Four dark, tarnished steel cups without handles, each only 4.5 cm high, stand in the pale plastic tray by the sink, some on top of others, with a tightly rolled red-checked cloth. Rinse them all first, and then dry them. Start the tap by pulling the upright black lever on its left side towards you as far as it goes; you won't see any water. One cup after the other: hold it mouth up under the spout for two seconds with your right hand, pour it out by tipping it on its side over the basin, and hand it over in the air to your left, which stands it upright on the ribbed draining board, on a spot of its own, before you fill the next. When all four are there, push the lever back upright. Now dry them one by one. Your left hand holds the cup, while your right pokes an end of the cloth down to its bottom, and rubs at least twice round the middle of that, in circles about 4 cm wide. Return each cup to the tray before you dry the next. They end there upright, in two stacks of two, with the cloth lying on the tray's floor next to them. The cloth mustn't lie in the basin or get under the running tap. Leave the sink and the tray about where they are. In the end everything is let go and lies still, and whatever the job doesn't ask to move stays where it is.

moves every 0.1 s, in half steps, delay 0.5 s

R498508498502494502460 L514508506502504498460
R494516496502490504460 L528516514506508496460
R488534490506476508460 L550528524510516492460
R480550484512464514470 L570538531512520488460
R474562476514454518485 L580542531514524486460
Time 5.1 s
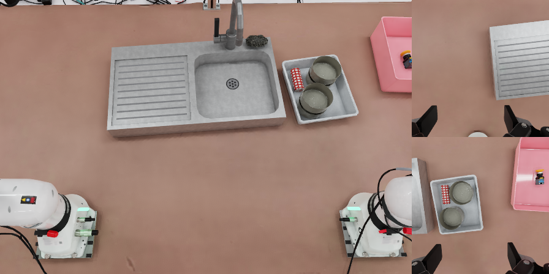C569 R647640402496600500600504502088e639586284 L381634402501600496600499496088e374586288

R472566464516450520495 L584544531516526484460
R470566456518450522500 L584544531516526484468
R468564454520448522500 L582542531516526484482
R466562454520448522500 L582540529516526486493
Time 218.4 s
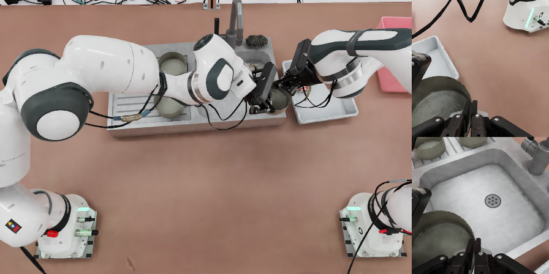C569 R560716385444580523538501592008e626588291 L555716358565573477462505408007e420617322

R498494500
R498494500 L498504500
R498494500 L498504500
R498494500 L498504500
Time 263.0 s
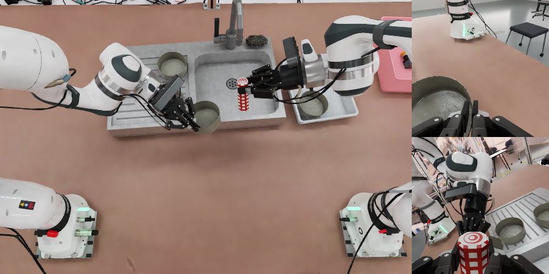C569 R525680361406535500515542590039e632586279 L490712340570553451444498417009e388593307

R582518523480522476490 L534502510504498502491
R578522527480522476490 L562504517506496504491
R574526531482522476490 L588504519504494506491
R572528533482520476490 L606506523504490508491
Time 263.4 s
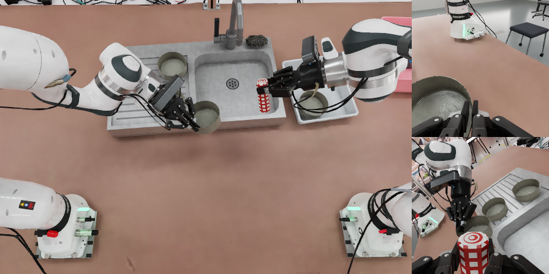C569 R540682362414550507533545583039e638586268 L490712340570553451444498417009e389593307

R570528533482520474490 L618510525502490506491
R568530535480520474490 L620516529500490506491
R564532539480520474490 L620520531498490504491
R558532545480520474490 L618524533498490506491
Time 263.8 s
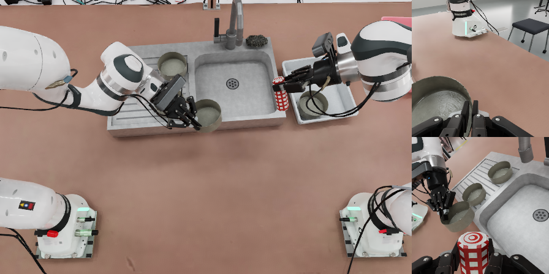C569 R554686367424564511550547573039e640586263 L494712342569556455445501417009e390593307

R554536554480520474490 L618528535500490506491
R547540566480520474490 L616528533500492508491
R543546574478520474490 L616528533500492508491
R537552582478520476490 L616528535500492508491
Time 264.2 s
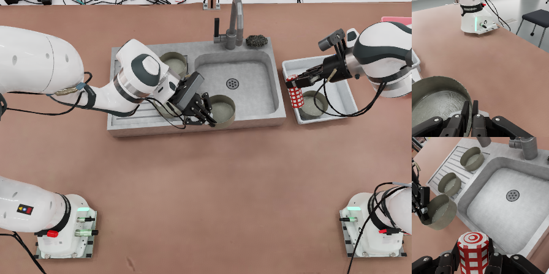C569 R567692371436576513565544562039e639586263 L508711345569561461449503414009e394595309

R531556588478518476490 L616530537502492508491
R527558592478518476490 L614534539502492508491
R523560596476518476490 L614534539504492508491
R517560598478518478490 L606536535502492508491
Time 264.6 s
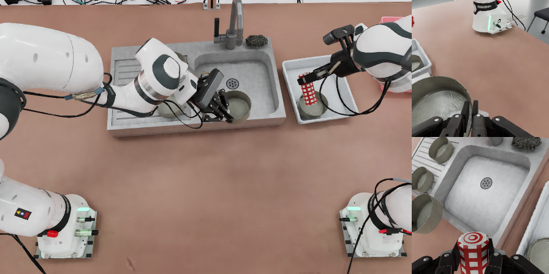C569 R578696377450585514578537550039e636586266 L522711348569564466453503412009e400599313

R515560600478516478490 L600536533502492508491
R515562598476516478490 L586536529502492506491
R515562598476516478490 L576534529502494506491
R515562596474516480490 L564534525502494506491
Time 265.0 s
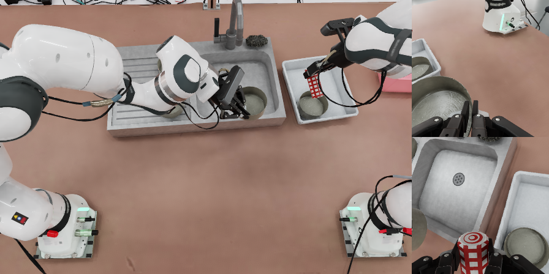C569 R586702387465593511588529538039e633586277 L535711352568568471457504410009e407605317

R519564596474518478490 L558534523500496506491
R523564596474518478490 L552534522500496504491
R527566596476518476490 L550534520500496504491
R523576592476516478490 L540536516
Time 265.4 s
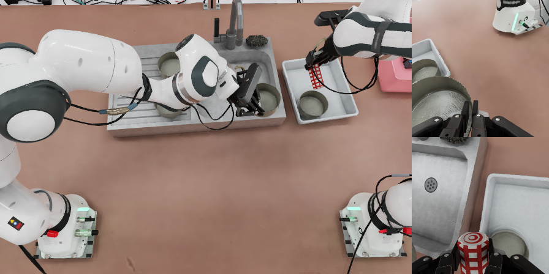C569 R590708399478597507595519527039e632588293 L547712355567570475460505409009e414610318

R519586584478514478490 L530534514
R507602564480510482490 L522534512
R498614546484506486490 L518534510
R490620526488502490490 L516532510
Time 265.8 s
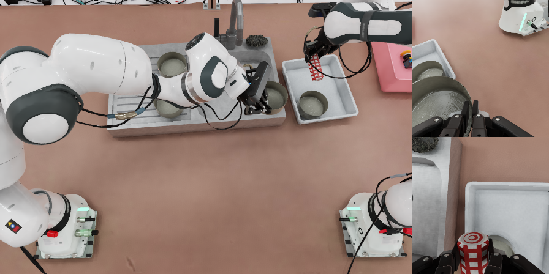C569 R595713411490600500598510515039e630594308 L552712357566571476461505408009e418613319

R488622512490500492490 L516532510
R488618508494498494490 L516532508
R490612506496498496490 L516534508
R492588506496498496490 L516534508
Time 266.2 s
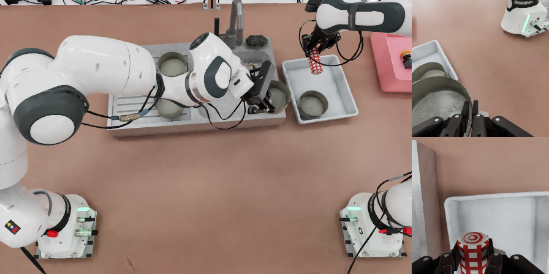C569 R598723421498600494600503507039e629601321 L554712357566571477462505408009e419614319

R496576506496498496490 L516534508
R498570506496498494490 L516534508
R498566506496498494490 L516534508
R498566506496498494490 L516530508
